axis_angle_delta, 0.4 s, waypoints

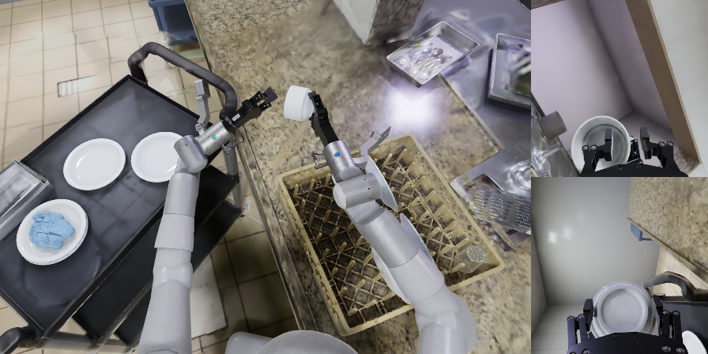R 672 62 382, 88 47 -7, -2 -11 -99, 70. L 670 175 402, 56 -70 43, -48 14 86, 33. Camera 92 61 1041, 48 10 -87, 21 -98 0

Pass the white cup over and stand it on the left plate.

right position: 0.0 0.0 0.0; gripper: 2.9
left position: 0.0 -0.2 0.3; rotation: -0.90 0.08 -0.43 1.0; gripper: 3.4
